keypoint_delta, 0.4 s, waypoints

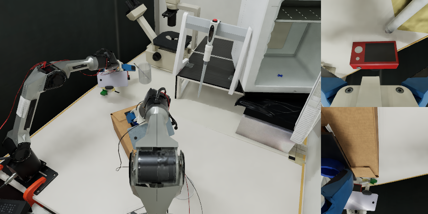R -95 673 644, -26 82 52, -90 0 -44, 40. L -229 759 1078, -2 74 67, -100 1 -4, 121. Camera 820, 0 69 72, 100 1 0

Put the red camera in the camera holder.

R496498497491499497511499507 L497534524494500498502500502
